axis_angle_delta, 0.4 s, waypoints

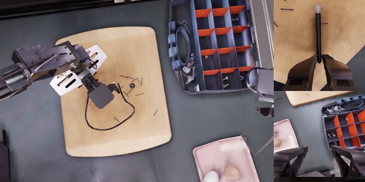R 75 -279 150, 11 39 -91, 97 -25 1, 54. L 202 143 48, 0 3 -100, -55 83 2, 7. Camera 14 24 888, 15 -2 -99, -14 -99 0

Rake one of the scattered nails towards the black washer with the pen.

right position: 0.0 0.0 0.0; rotation: -1.00 0.00 -0.09 0.1
left position: -0.2 2.5 0.1; rotation: -0.11 -0.01 -0.99 10.1; gripper: 0.0
